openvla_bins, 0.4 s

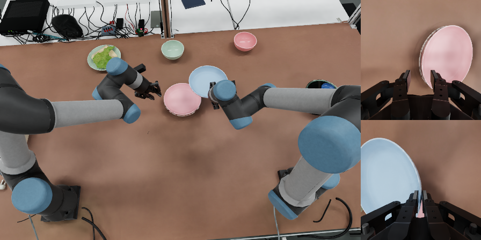R 154 -111 1114, -3 -1 100, 15 99 1, 7. L -125 -122 1145, 46 32 83, 87 -36 -34, 35. Camera 1077, -2 -45 -89

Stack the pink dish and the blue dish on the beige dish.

61 154 123 127 116 99 1 61 121 87 128 128 129 185
